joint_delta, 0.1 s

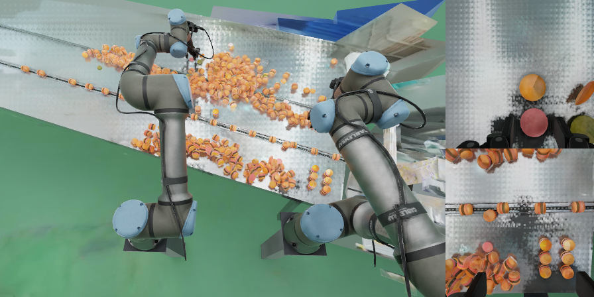R joints -75 -63 -120 -87 91 33, 322 -350 243, 0 0 -100, -29 -96 0, 88. L joints -86 -151 -46 -58 85 20, 924 206 22, 29 -10 -95, -30 -95 1, 44. Camera -163 15 999, 47 0 -88, 2 -100 1

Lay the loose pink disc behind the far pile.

L500507507485500500501
